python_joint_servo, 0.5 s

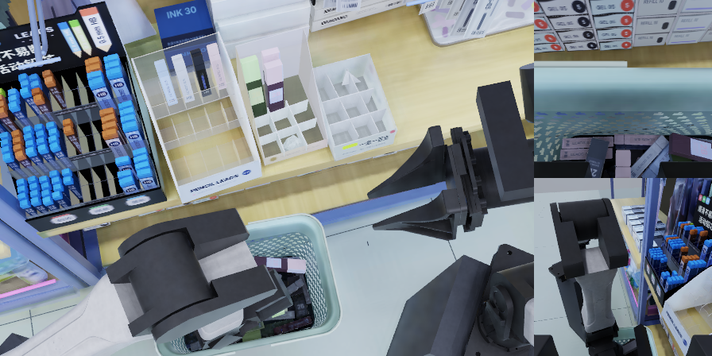R joints -50 41 39 -55 -72 -56, 119 -149 196, 8 96 -26, 100 -8 0, 31. L joints -25 152 52 22 -38 -70, 156 38 -237, 64 1 -77, 2 -100 0, 10. Camera -51 0 775, 36 -6 -93, -17 -98 0
right.servo_j([-0.875, 0.716, 0.681, -0.968, -1.254, -0.982])
right.gripper.move(0.031)
left.servo_j([-0.441, 2.652, 0.908, 0.388, -0.664, -1.222])
left.gripper.move(0.010)

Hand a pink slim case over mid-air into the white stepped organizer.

left.servo_j([-0.520, 2.321, 0.780, 0.097, -0.693, -1.337])
left.gripper.move(0.004)
